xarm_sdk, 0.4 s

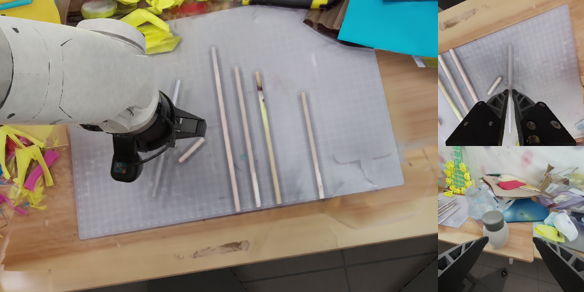R 259 -410 164, 76 31 -57, 38 -93 1, 82. L 357 199 35, 0 0 -100, 15 99 0, 6. Camera 147 -2 872, 23 15 -96, 3 -99 -14
right.set_servo_cartesian([258.8, -409.7, 164.0, 179.4, -55.0, 22.8])
right.set_gripper_position(850)
left.set_servo_cartesian([356.5, 199.3, 34.6, -179.9, -0.1, 171.2])
left.set_gripper_position(59)

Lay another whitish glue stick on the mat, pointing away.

left.set_servo_cartesian([356.8, 200.2, 36.9, -180.1, -0.1, 190.3])
left.set_gripper_position(0)
